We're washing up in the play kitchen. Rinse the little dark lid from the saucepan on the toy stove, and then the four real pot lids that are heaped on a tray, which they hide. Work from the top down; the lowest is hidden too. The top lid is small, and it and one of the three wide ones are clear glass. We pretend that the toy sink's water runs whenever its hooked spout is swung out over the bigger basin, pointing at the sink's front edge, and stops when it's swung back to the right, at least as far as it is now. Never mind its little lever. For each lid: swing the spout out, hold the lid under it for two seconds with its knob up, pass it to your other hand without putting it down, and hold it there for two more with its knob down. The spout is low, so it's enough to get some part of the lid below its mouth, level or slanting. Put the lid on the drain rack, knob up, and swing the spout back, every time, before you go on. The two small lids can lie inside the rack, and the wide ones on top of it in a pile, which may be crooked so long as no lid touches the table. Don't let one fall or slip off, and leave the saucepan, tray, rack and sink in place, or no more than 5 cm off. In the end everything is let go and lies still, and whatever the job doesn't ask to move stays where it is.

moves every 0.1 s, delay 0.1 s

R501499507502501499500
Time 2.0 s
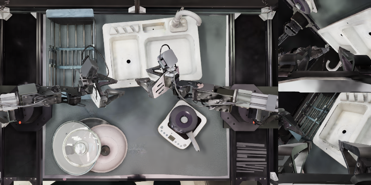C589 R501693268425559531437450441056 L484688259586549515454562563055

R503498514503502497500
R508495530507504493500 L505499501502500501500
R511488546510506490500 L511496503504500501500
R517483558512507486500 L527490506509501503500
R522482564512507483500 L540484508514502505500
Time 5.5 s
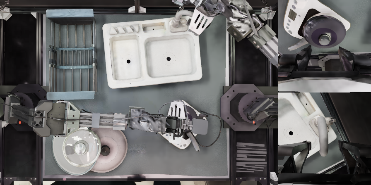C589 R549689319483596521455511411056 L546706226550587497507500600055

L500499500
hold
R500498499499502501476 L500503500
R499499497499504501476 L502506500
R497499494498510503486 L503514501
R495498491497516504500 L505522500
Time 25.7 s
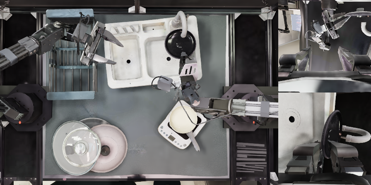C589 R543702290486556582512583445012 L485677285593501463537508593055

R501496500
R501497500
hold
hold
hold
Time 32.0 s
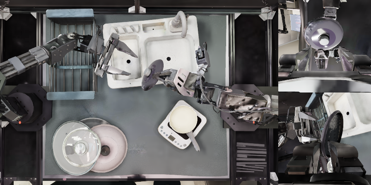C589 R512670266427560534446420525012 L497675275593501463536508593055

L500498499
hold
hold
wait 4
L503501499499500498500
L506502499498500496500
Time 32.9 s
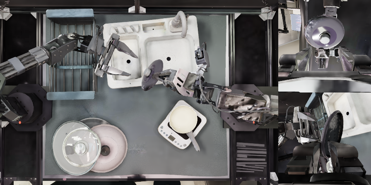C589 R511670266428560534445420525012 L497674275593501463537508593055

L513505495497501494500
L519511494495501493500
L523513491495501493500
L525513491495501494500
L522511491497501497500
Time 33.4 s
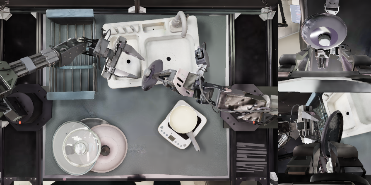C589 R511670266428560534445420524012 L504674272592489463538508592055

L518510493
L511509496
L507508498
L504508499
L503508500
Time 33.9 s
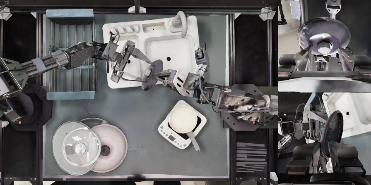C589 R511670266428560534445420524012 L509675270592486462539509592055

L502508500
L501507500
L501508500500500501460
L501508500500500501460
L501505500500500500460
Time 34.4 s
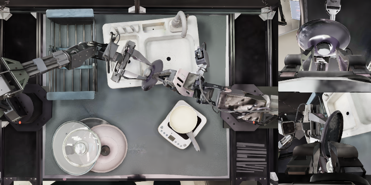C589 R512670266428560534445420524012 L510676270592486462539509592033

L501505501499499500477
L500504500500500500477
L500502500500500501477
hold
L500502500
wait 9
R500499500500500501540
R500499500500500501540
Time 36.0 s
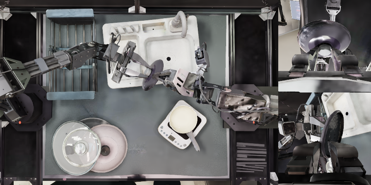C589 R512671266428560534445420525016 L510677270592486462539509592024

R500499501500500500535
R502502502500501499515 L499497499
R501502501 L499497499
R501501502 L499497500
R501502501
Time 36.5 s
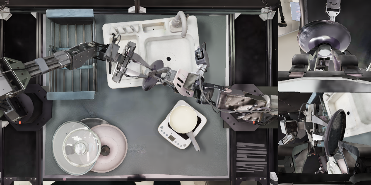C589 R511670266427559534446419524055 L510678270592487462539509592024

L500497500
hold
hold
R501500500
R502500500
R508492496
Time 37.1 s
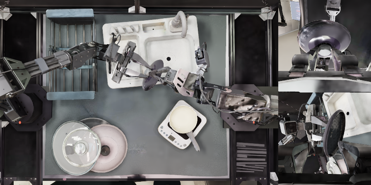C589 R512670266427560534446420524055 L510677270592487462539509592024

R514484493
R518479490 L498500501500501501490
R519477488 L496500502500502503490
R515482494500498499500 L489502507500504510490
R511487499501497498500 L482502513501507516490
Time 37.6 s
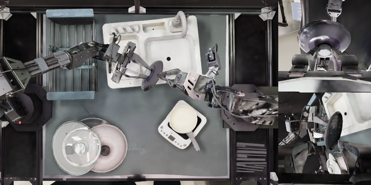C589 R518665263428560535445420525055 L509679269591490460541512591024

R510494512502494494500 L473500520503507524490
R511499523502492489500 L468502524504507530490
R514502538503489484500 L464503525508502533490
R517506544502486480500 L463504526510498534490
R519508549502484478500 L463505525513491533490
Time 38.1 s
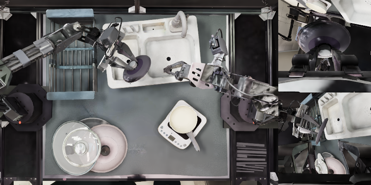C589 R524665271435571529429430510055 L497682277584528453538531587025

R521508551502482476500 L462505525515486531490
R522507553503481475500 L462506525518481526490
R522508554504480475500 L461508525518478523490
R522507552504481476500 L459511525517476519490
R522507551504482476500 L458512524516477515490
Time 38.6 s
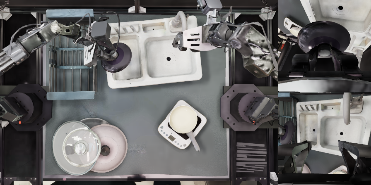C589 R534671294461590519408465481055 L479686287571569482500525597025

R517508542504486481500 L454514526513481512490
R512510533503489486500 L451516529510483511490
R505516520502494493500 L445518534507484510490
R501521512502498497500 L441519537505484509490
R497526507 L440519537504484509490
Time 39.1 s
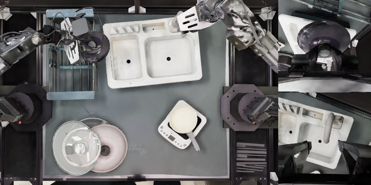C589 R540677308481597518408489463055 L460691297559580509473509596025

R498530504 L441520536503485509490
R498525502 L450518531503487508490
R499519501 L458517526502489507490
R499510500 L474520517502493504490
R500505500 L485524510502496503490
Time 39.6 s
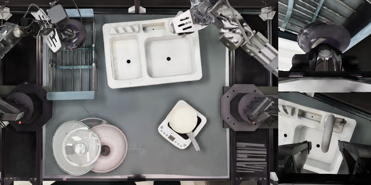C589 R539687310482596519408490462055 L436698311545586524452501588025

L493535505
L497543503
L498549503
L498550502
L497546502
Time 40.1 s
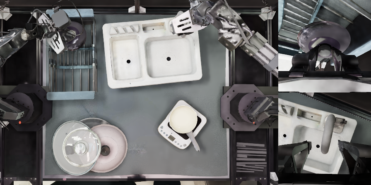C589 R539689310482596519408490462055 L434712312544586526451499587025

L497541502
L497532501
L497525501
L497518500
L496513500
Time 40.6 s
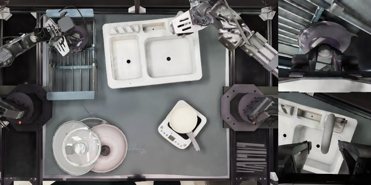C589 R539689310481596519408490462055 L434725313544586527450499587025

L497509500
L496508500
L496507500
L497507499
L497507499
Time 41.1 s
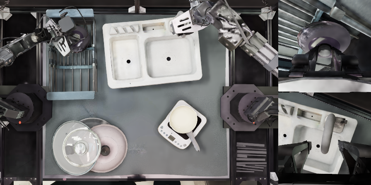C589 R539689310481596519408489463055 L434726313544586527449499586025

L498505499
L498503500
hold
hold
hold
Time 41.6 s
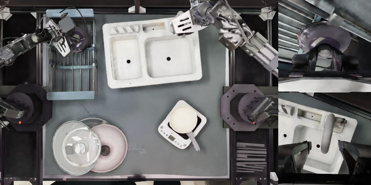C589 R539689310481596519408489463055 L433728313543587526449499586025

hold
R500500500500500500477 L500500500500500500532
R499499500500499501477 L500500500500500500532
R500500500500500500487 L500500499499500500526
L500500499499500500507
hold
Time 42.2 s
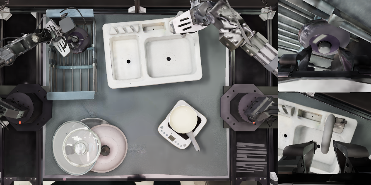C589 R539688310481596519408489462033 L433728313542587526450499586055

hold
hold
hold
hold
hold
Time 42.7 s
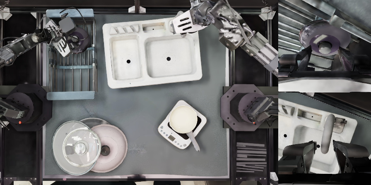C589 R539688310481596519408489462033 L433728313542587526450499586055

L500499502
R501501500500499500500 L500491501
L500483501
R504500502501494499500 L499467501
R506500503502490498500 L498455502
R510499505503485497500 L498447499503502499500
R513498506504481496500 L499445495503504500500
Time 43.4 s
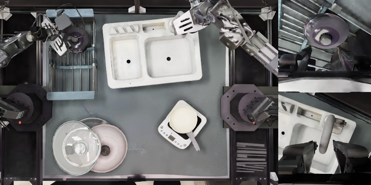C589 R540689311481596519412492454033 L432718311542587524449501586055

R515498509505479495500 L501453481502507501500
R516498511505479495500 L503461468501509502500
R515498513505479495500 L507473451499513503500
R515499514505479495500 L509482440498516504500
R513499516505479495500 L508489431497518505500
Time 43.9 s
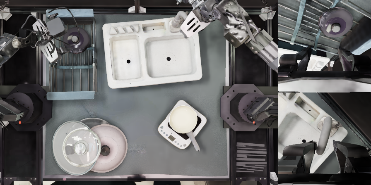C589 R545688314482596519432502426033 L433702299543588519458500591055

R511499516505479495500 L507492429497518505500
R509499517504479495500 L507493429497518505500
R506498519505478495500 L507494429497518505500
R504499519504480495500 L506495430497518505500
R503499518504483496500 L506494430497519506500
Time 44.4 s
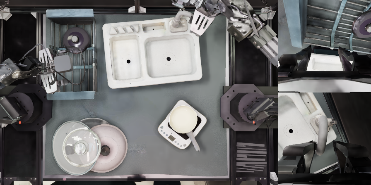C589 R549688319483597520463513408033 L437697269540592505482503598055

R501499514503488497500 L505495430497519506500
R500498511502492499500 L505494430497518505500
R499498508501496500500 L506493432498517504500
R499499506 L508492433498517504500
R499498505 L509494436499514503500
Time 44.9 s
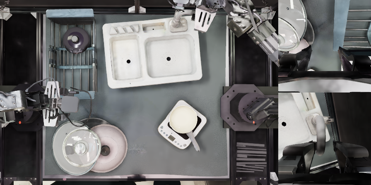C589 R550688323484597520479517404033 L439695242532594491504508600055

R499498504 L509497437499511502500
R498498505 L509501439500507500500
R498499505 L509504441500504499500
R499499503 L509505446501503499500
L509504451
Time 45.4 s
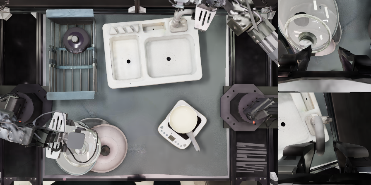C589 R550688324484597521478517404033 L441696213527595485515511598055

L507503464
L506501474
L505499486
L504499493
L503498495
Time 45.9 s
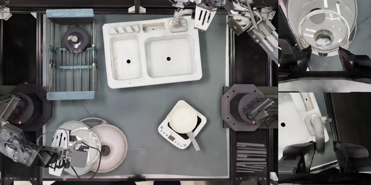C589 R550688324484596521478517404033 L443697201526595486516510598055

L503498496
L502498496
L503498497
L502498497
L501499499
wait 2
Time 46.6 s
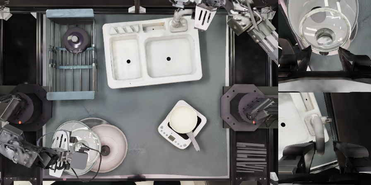C589 R550688324484596521478517404033 L443697200527595486517510598055

hold
R500500499500502500500 L500503499
R499500498499504501500 L501505499
R498500493499510502500 L501513499
R499500490498515503500 L500521499
R497500485496518505500 L499527500
R497500481495520505500 L498528500
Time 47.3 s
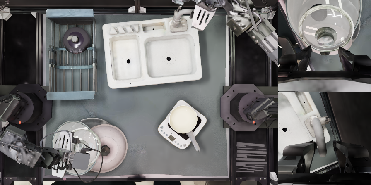C589 R549688323483596521465514408033 L445700199529595485517510598055

R495500479495521505500 L498523501
R494500479495521505500 L497518501
R492501479495520505500 L496513502
R490501479495520505500 L496509503
R488501479495520505500 L496506503
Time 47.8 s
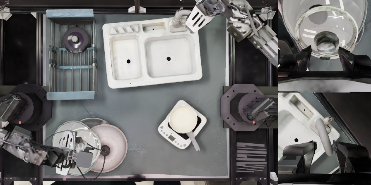C589 R547688318482596521434504425033 L446706198529595485517510598055

R487502480494520505500 L496506503
R486501482494520505500 L496506504
R486501483494520505500 L496505503
R485502485494520504500 L497504502
R484502486494520504500 L498503502
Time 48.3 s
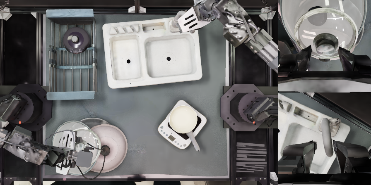C589 R542688313481596520413493451033 L445707198528595485517510598055

R482502489494520504500 L499502501
R481502491494521504500
R483502493495518503500
R485501494496516503500
R489501494497510502500
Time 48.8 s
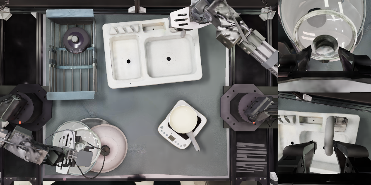C589 R536688311480596519403483483033 L445708198527595486517510598055

R492501495498506501500
R495501495
R496501495
R497501495499499499523
R497500495499499499523
